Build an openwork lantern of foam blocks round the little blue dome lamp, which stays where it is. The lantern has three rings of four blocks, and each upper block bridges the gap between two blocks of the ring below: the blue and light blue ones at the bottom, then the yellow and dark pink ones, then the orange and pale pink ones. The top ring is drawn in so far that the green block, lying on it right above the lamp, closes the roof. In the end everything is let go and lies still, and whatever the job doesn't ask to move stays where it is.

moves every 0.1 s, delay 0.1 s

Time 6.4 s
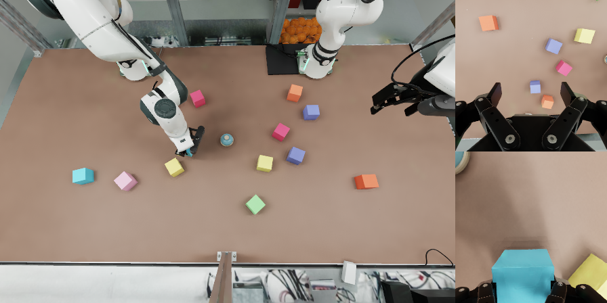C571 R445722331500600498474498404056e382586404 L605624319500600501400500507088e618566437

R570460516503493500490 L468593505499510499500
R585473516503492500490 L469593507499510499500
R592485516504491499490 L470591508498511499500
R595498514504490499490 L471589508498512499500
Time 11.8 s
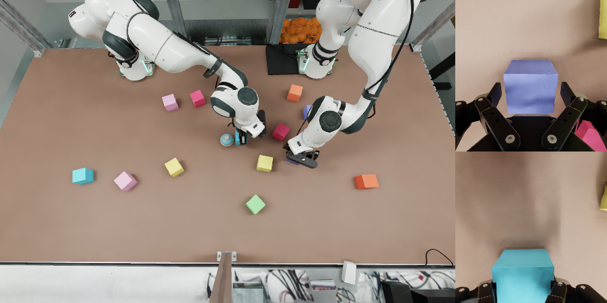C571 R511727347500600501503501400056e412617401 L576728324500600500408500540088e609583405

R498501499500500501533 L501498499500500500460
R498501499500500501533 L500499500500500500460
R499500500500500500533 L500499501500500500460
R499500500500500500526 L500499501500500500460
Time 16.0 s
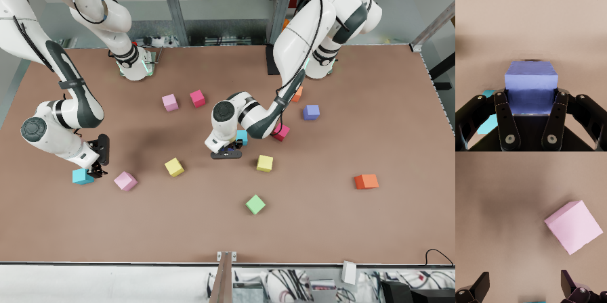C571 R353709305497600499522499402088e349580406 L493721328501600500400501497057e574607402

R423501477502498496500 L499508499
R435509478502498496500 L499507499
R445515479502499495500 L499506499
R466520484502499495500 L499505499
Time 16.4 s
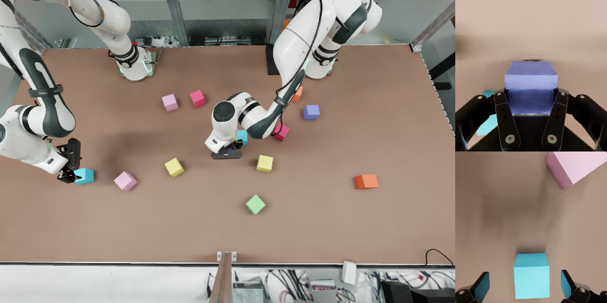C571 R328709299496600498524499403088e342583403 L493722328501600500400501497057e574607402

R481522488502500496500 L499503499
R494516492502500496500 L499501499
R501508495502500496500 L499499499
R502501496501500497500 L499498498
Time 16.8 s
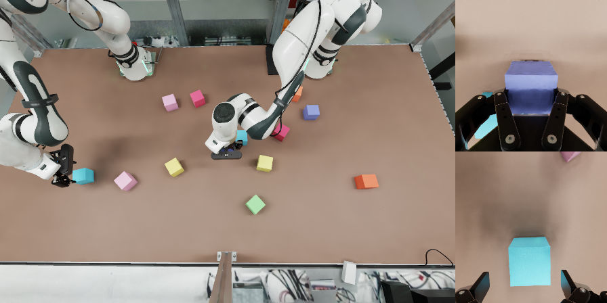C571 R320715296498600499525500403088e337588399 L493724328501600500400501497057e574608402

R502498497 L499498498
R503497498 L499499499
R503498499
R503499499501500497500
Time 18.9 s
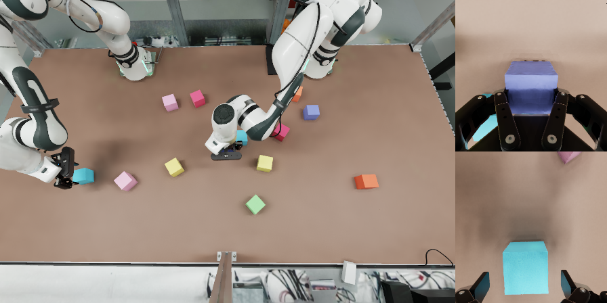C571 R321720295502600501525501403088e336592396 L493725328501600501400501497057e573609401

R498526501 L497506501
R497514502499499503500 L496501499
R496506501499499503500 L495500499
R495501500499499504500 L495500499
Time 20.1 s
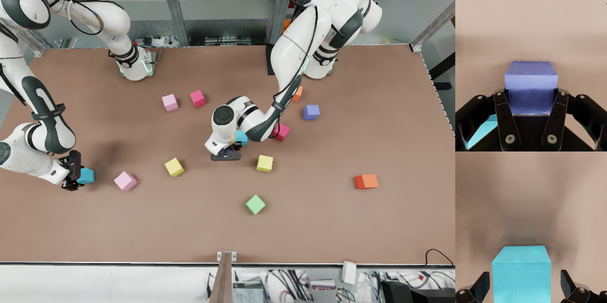C571 R320728295501600500526500403087e335596393 L492727328500600500400500497057e573610401

R500498503500501500460 L501499501500500500525
R500497502500501500460 L501499501500500500512
R500498502500500500460
R500498502500500500460
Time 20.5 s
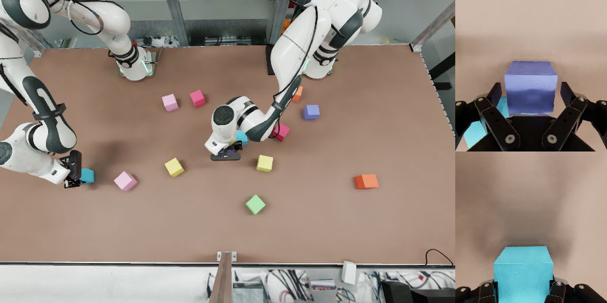C571 R321728295500600500526500403053e335596393 L492727328500600500400500497089e573610401

R500498502500500500460
R500498501
hold
hold
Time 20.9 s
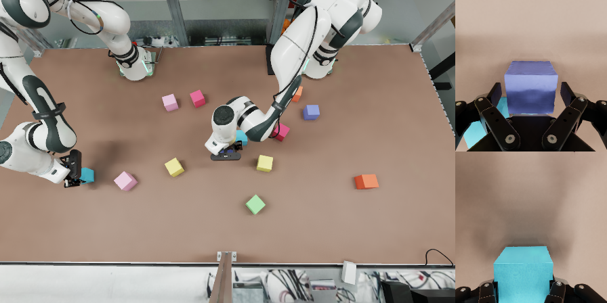C571 R321728296500600500526500403053e335595394 L492728328500600500400500497089e573610401

hold
R503488504 L505486504
R506476509 L508473507
R520462512 L514456510
R534453514500502499490 L519444512
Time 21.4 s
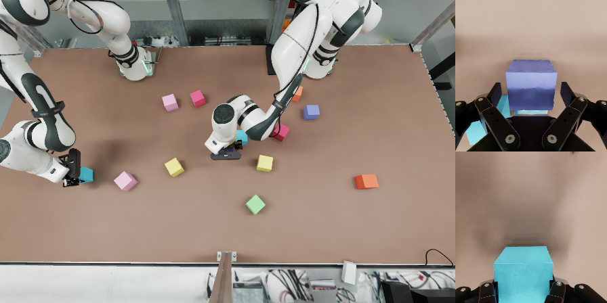C571 R321725296500600499526500403053e336593395 L492725329500600499400500497089e574608402

R557455519501503499490 L537451519
R573461523502503499490 L552463525
R585470529502503499490 L571480536503500500500
R589476532502503498490 L582491544503501501500
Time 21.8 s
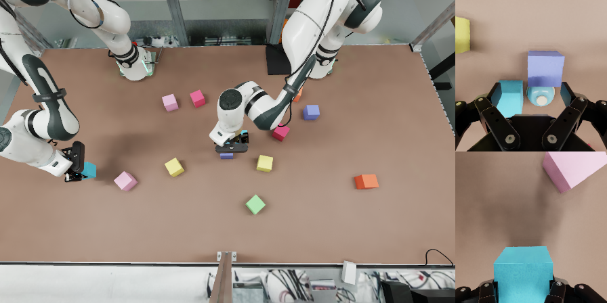C571 R336712299499600498524499403053e342584402 L501712331501600497400501497089e580595407

R588483535502504498490 L589496550503502501500
R587488534502505498490 L591495554503502502500
R586492533501505497490 L590492555503502502500
R587495531501505497490 L588490554502501503500
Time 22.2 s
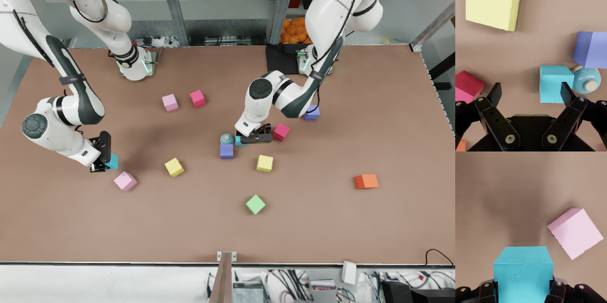C571 R363707309498600500521500402053e352577409 L526712342503600498400503497089e592581416

R587497529500505497490 L586489553502501503500
R588497527500505497490 L585489551501501503500
R588497526500505497490 L585489549501502503500
R588497526500505497490 L584489547500502503500
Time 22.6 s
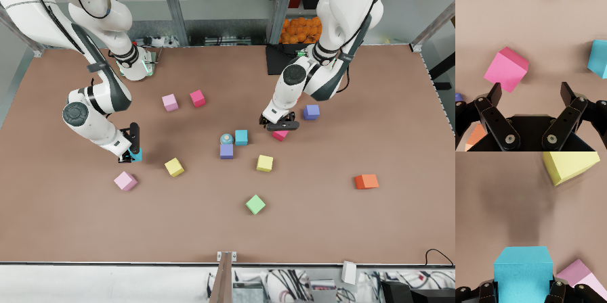C571 R389707319498600500516501401053e360575413 L552712357502600500400502497089e604570430

R587497525500505497490 L584489545499502503500
R587497525500505498490 L584489544499501503500
R587497524500505498490 L581489543499501503500
R588498522500505499490 L579488541499501503500
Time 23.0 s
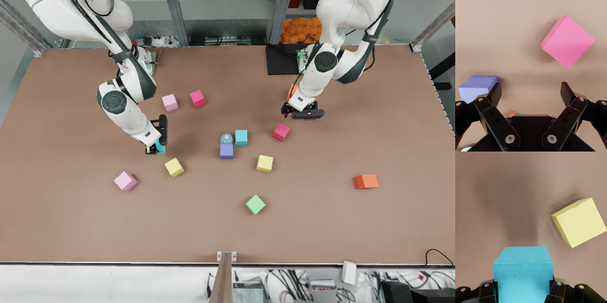C571 R416707329499600500511500401053e367574414 L578712370503600501400503497089e614565446

R588500520500504499490 L567494534498501503500
R590502517500504499490 L556499528498501504500
R591506515502503499490 L538506518498501503500
R592509514503503499490 L524510510498502503500
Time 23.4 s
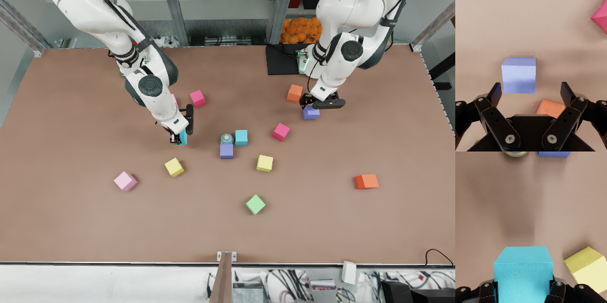C571 R441706340499600498507498400053e374575415 L599713382502600502400502497089e621563460

R584515510503503499490 L512506502498502502500
R576520507503503499490 L505502497498502501500
R560530499503502500490 L503498493
R548537491503502500490 L503497492
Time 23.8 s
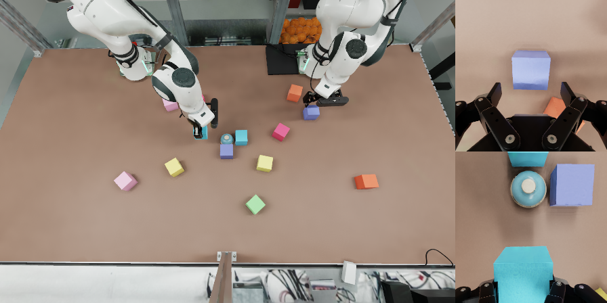C571 R463708347500600497504497400053e382580412 L602716386501600501400501496089e622563462

R534539486503502500490 L503497492
R525539486503501500490 L503497492
R517533489 L503497493
R512527493 L502497494
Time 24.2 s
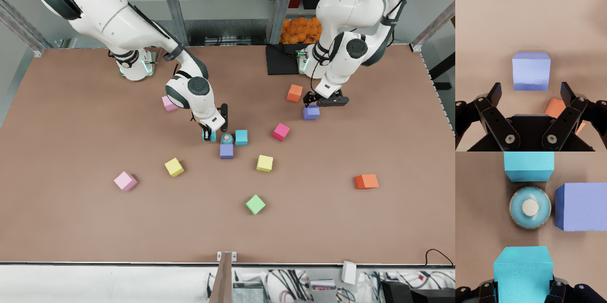C571 R470716347499600499503499400053e388587406 L603716385501600500400501497089e622563462

R511517494 L501498495
R510510494 L500498497
R511505494
R511504493
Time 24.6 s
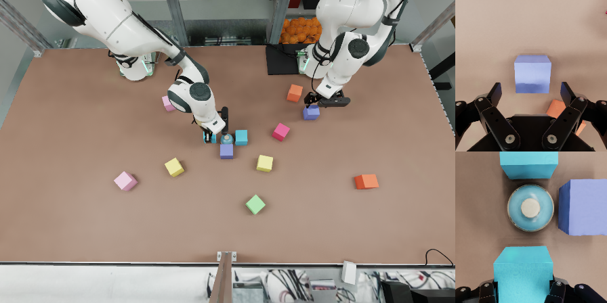C571 R471722348499600500503500400053e389590404 L603715383500600499400500498089e622563462

R510505493
R510505493
R509505494
R508505495
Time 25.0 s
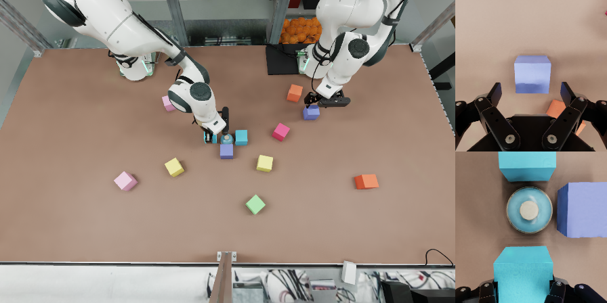C571 R472722347500600500503500400053e390590403 L603715383500600499400500498089e622563462

R505505497
R502503498
hold
R498498501
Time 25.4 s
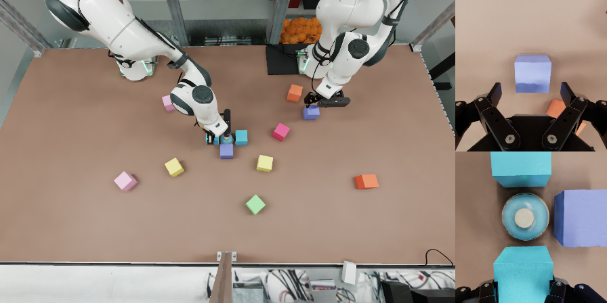C571 R474724346501600500503500400053e391593402 L603715384500600500400500498089e622563462

R498497501
R498497502
R497497502
R497497502
R498497502
R498497502
R498497501
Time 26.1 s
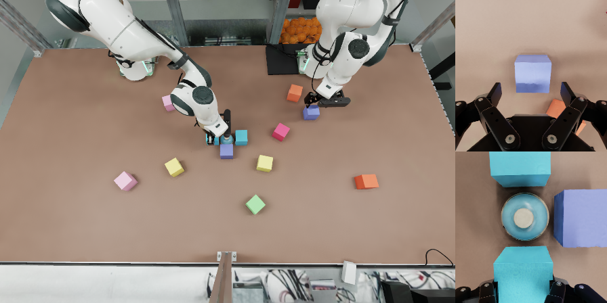C571 R474724346500600500503500400053e391593402 L603715384500600500400500498089e622563462

R498497501
R498497501
R499498501
R499499501
R499500502
R499500502
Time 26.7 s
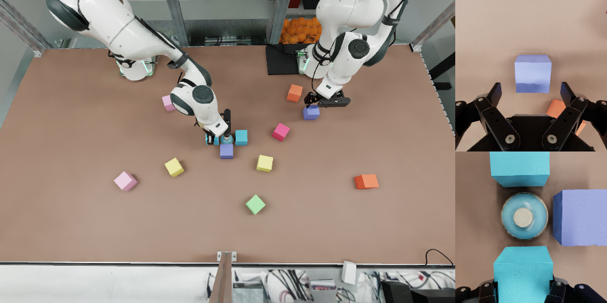C571 R474723345500600500503500400053e391592402 L603715384500600500400500498089e622563462

R499500502
R499505502 L498511499
R499510502 L498521497
R498513503 L498531497
R498516502 L498538498
R500514500 L499536500
R502512498 L500530501
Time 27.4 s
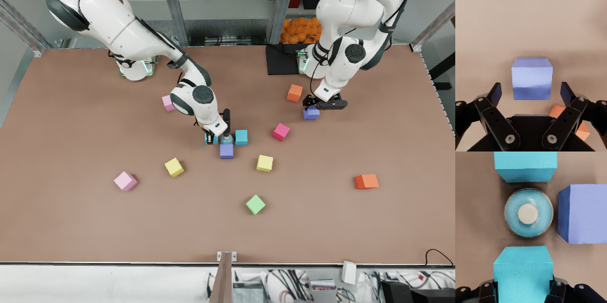C571 R472725347499600501503501400053e391592402 L603721383500600499400500498089e620563453

R504510496 L500519500
R505509496 L500510498
R505509496 L500504497
R504509497 L500501496
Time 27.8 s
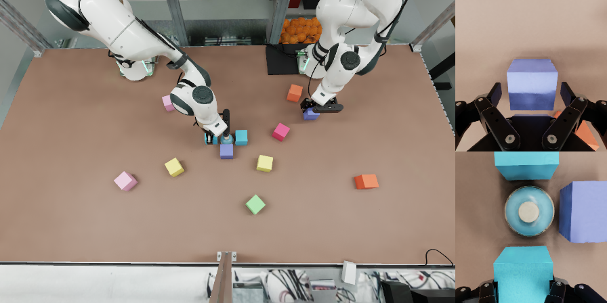C571 R472725347499600501503501400053e391593402 L603727384500600501400500498089e618565444

R503507498 L500501497
R502504499 L501501498
R502501498
R502499498 L500502501
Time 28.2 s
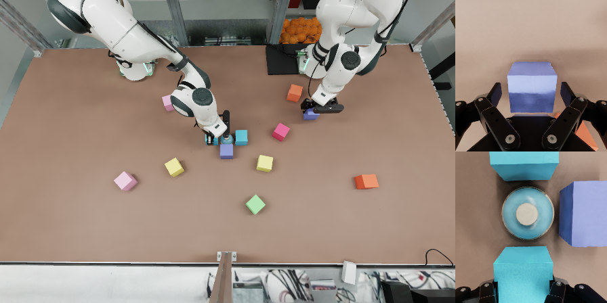C571 R473728347500600500503500400053e391594401 L603727383500600500400500498089e618565443

R502499498500500500535 L499502502500500500460
R501499498500500500535 L499502503501500500460
R501499498500500500535 L499501502501500500460
R501499499500500500528 L499500502500500500460
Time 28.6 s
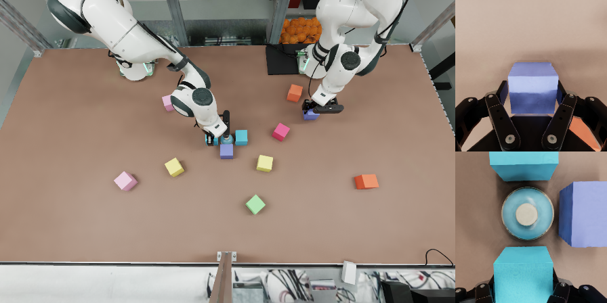C571 R473728347500600500503500400066e391594401 L603727383500600500400500498065e617565443

R501499499500500500516 L499499501500500500460
L499499501500500500460
L500499501500500500460
L500499501500500500460
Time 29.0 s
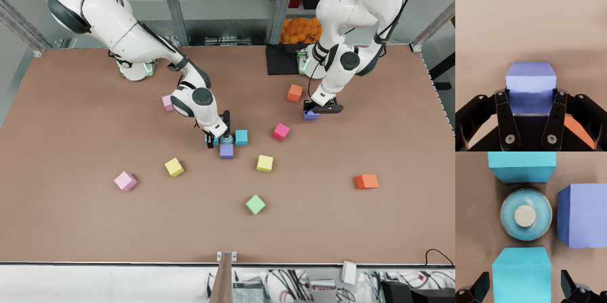C571 R473727346500600500503500400088e391594401 L603727383500600500400500499055e617565443

L500499500
L500499501
L500499501
L500499500
L500499500
R497488503 L499487502
R494476505 L497475503
R490459502500499500500 L482460500
R485444500500497501500 L467447496
R472446485501492500500 L441445490
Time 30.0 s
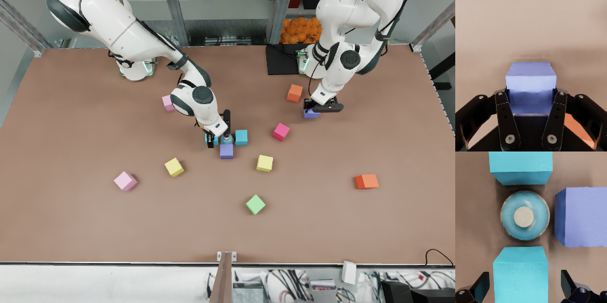C571 R473723345500600499503499400088e390592402 L602723384501600502400501499055e618564447

R461454472502487500500 L422449488
R446471461503483499500 L411459488
R437485455504480499500 L406469489
R433492454504478498500 L405480489502499502490
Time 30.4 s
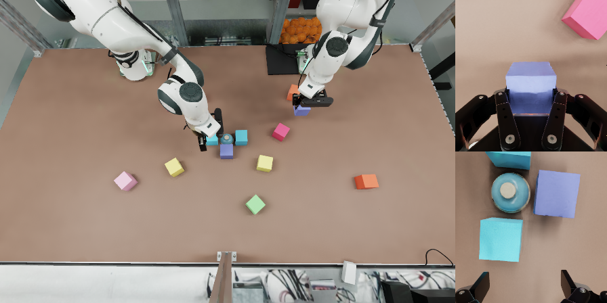C571 R465712336498600497514497401088e385587404 L585711381502600498400502499055e618563459

R434494455504477498500 L404489488503499502490
R439495457504477498500 L402498488505499502490
R444495458504477498500 L401503487505499502490
R456503465504479497500 L401505485505499501490
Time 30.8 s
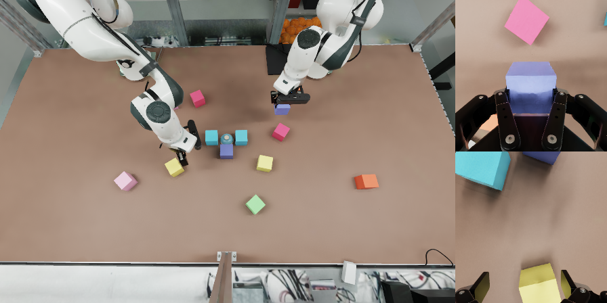C571 R440710317497600497538499408088e375587400 L554703377500600496400500498055e612564453

R466511470504481497500 L402505483505500500490
R480517482503486497500 L402505482504500499490
R490520490503491497500 L402505482504500499490
R498514496502494498500 L403507482503500499490
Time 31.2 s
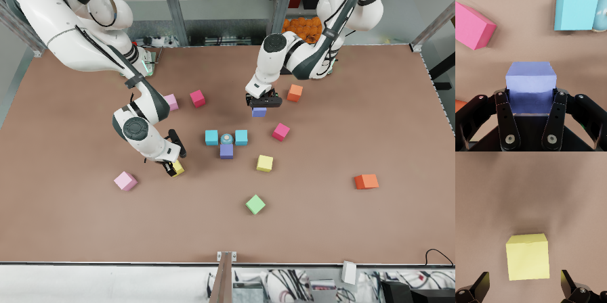C571 R428713307498600499553500415088e370590395 L527703374499600497400499497055e602568438

R502507498501496498500 L404509483503500499490
R503500498500497498500 L417520483503500499490
R503497498500497498500 L429530482
R502497499499497498500 L450540481
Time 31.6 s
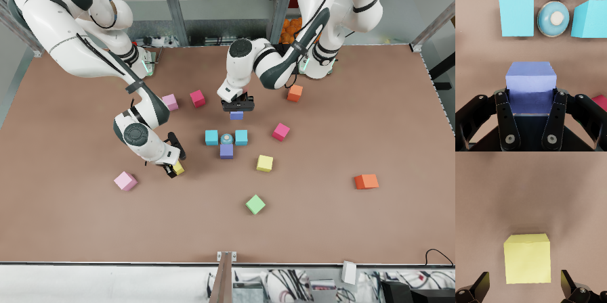C571 R427716307499600501554501416088e369592393 L504703371499600498400499497055e592575426

R502498500500497498500 L465546480
R500499500 L480544482
L487539485
L493530490
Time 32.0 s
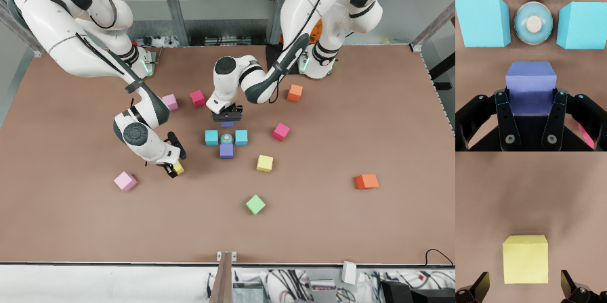C571 R428715306499600500556501417088e369592393 L492716367499600501400499497055e582587415

L497522495
R501501502 L498513496
R502501502 L497507497
R501501502 L497504497
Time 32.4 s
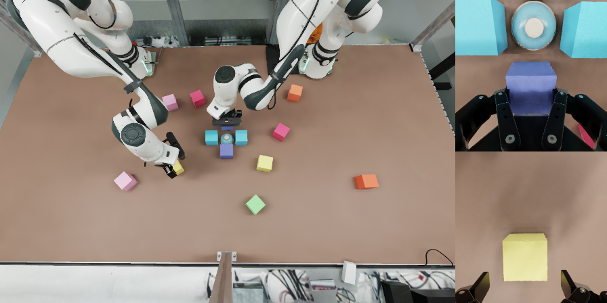C571 R428715306500600500557500418088e368592393 L492722366499600502400500497055e580590412

R500501502 L497504497
L497504497
L497504497
L497503497
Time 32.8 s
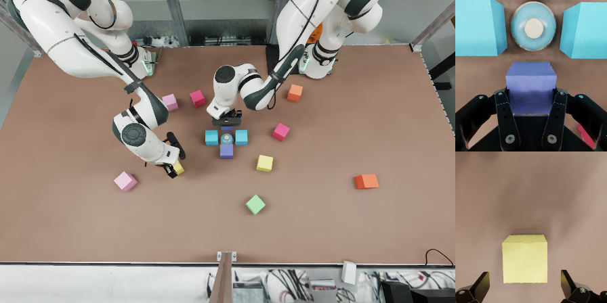C571 R428716306500600501557500418088e368593393 L492722366500600501400500497055e580590412

L497503498
L497502498
L498502498
L498501498
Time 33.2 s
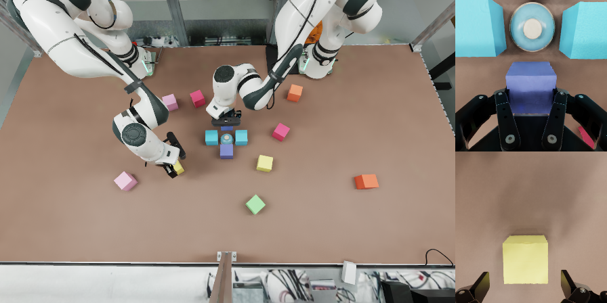C571 R428716306500600501557500418088e368593393 L492723365500600500400500497055e579590413

hold
hold
hold
hold
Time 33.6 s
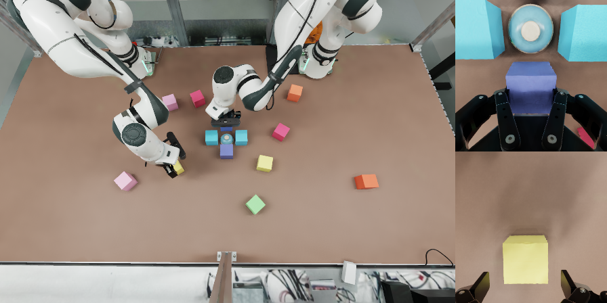C571 R428716306500600501557500418088e368593393 L491723365500600500400500497055e578591413

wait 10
R502509497 L500504500
R504519494 L500508500
R504529494 L500512500
R506537494 L501514501
R505536498 L500512500
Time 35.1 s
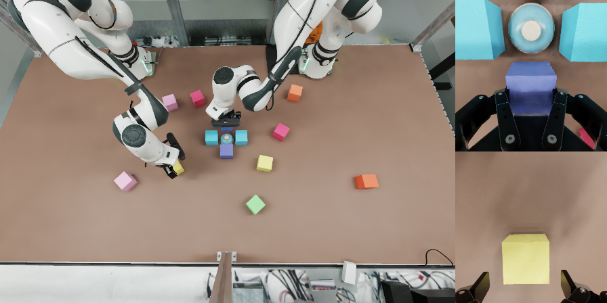C571 R427719306501600501556500417088e368593392 L492724365500600501400500497055e578592412

R503532501 L499508499
R502522500 L498505498
R502514498 L497503497
R502508496 L497502497
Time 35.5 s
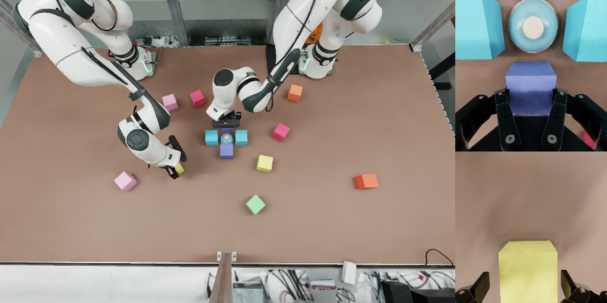C571 R427726307502600502556500417088e369596390 L492726366501600501400501498055e578593412

R502506495 L497502497
R502506495 L498502497
R502506495 L499502498
R503506495
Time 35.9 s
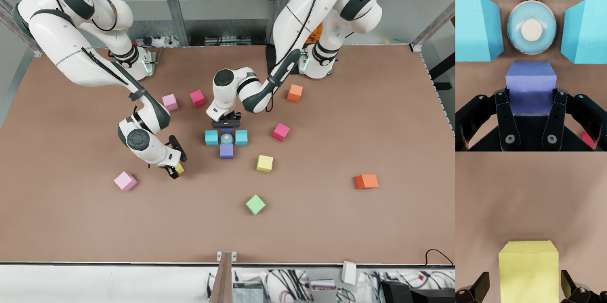C571 R427726307501600501556500417088e369597390 L492727365500600501400500497055e578593412

R503506496
R502505495499500501460 L499500500500500500535
R501503495500500500460 L500500500500500500535
R501501495500500500460 L500500500500500500535
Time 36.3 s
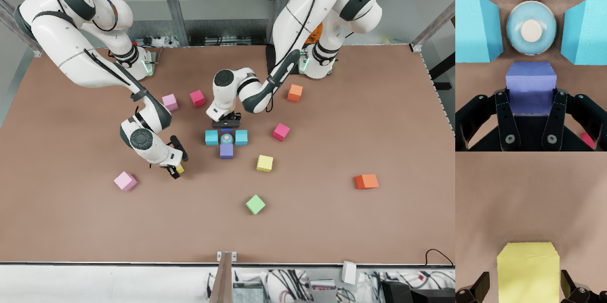C571 R428728308500600500557500418087e369597389 L491727365500600500400500497055e577593412

R501499496500500500460 L500500500500500500527
R500499498500500500460 L500500500500500500514
R500500501500500500460
R499500502501500500460
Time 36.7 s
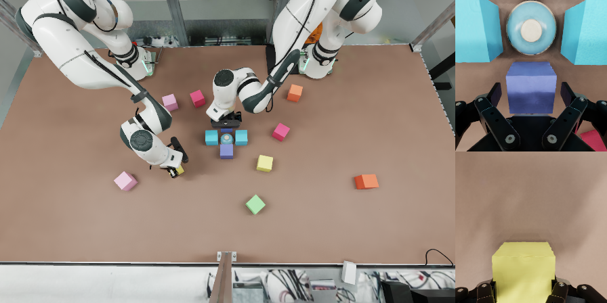C571 R428728306501600500556500417057e370598389 L491727365500600500400500497089e577593412

R499500502
R499499502
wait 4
R500486506 L503486502
R500473510 L507473504
R514459516 L512456499500501500500
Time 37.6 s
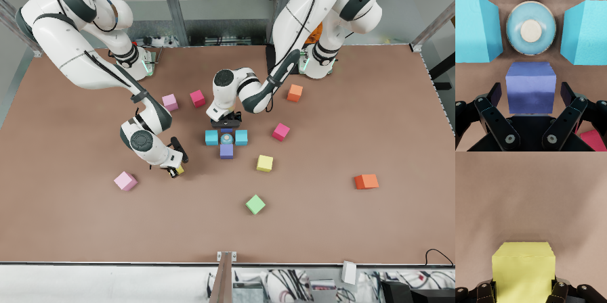C571 R428728306500600500556500417057e370598389 L491727365500600500400500497089e578592412

R526447521 L518442496
R543448528500502500490 L532446479501504499500
R554454533500503500490 L544457464502507499500
R560463538500504500490 L559474452504509499500
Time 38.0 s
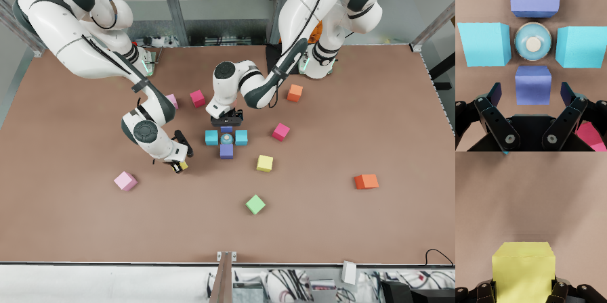C571 R435717309500600500557500418057e371594392 L492716360500600497400500497089e581588414

R562470540501504499490 L567487447505509500500
R561472539501505499490 L570494446506510501500
R559473537501505499490 L570494447505510501500
R556473535501505499490 L566494449505510501500
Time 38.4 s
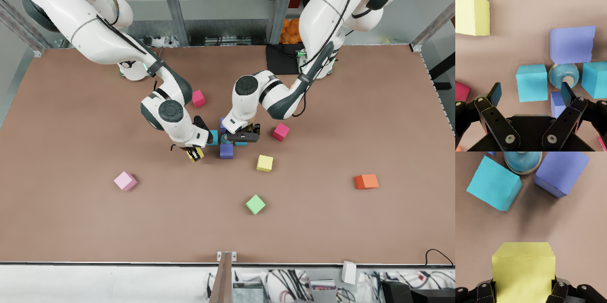C571 R456708321499600499555500417057e379591398 L513711338501600496400502507089e590586410

R556474535501504499490 L561493450505510501500
R548484530501504499490 L549498457505509501500
R542495526501504499490 L539506464505509502500
R531509515502503499490 L523515478505507503500
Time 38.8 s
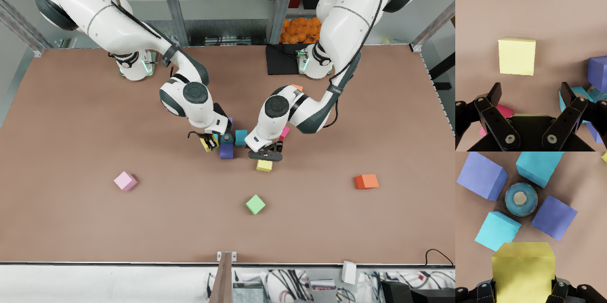C571 R471702330499600499553499415057e385590400 L532710321502600496401503514089e597586406

R524521504502503499490 L511521488505505503500
R512525500 L501516497505503503500
R504525500 L495509501504503503500
R502517500 L494502502503503503500
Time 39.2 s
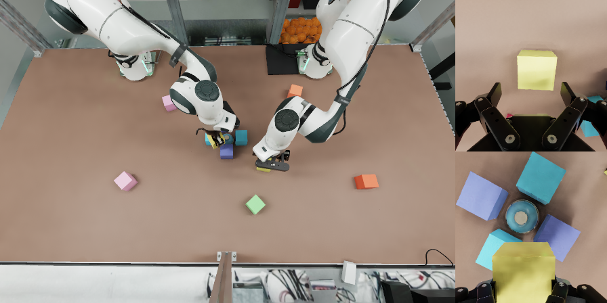C571 R479706335499600501552501414057e389593400 L540715315503600498402503518089e599590401

R503508499 L495498503502502503500
R504501498 L495497503502502503500
R505499498 L496497504502502503500
R503499499 L496498504502502503500
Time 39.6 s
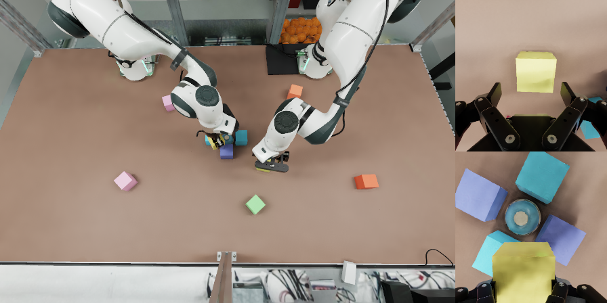C571 R478709335499600502551502414057e389595399 L540716314503600498402503518089e599591401

L497498504502501502500
L499498503
L500498502
R498501500 L501498502
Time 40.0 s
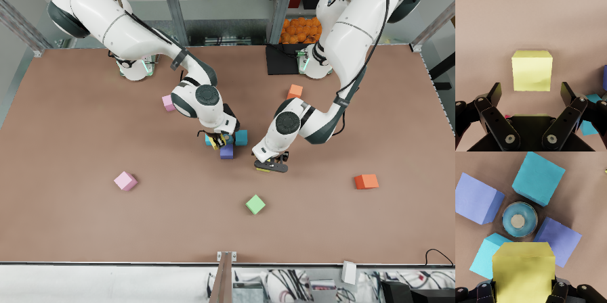C571 R480709335500600501550501414057e390595399 L539715315500600500402500520089e599591401

R498501501 L501499501
R498500501 L501499501
R498500501 L502499501
L502499501
L502499501
L501499501
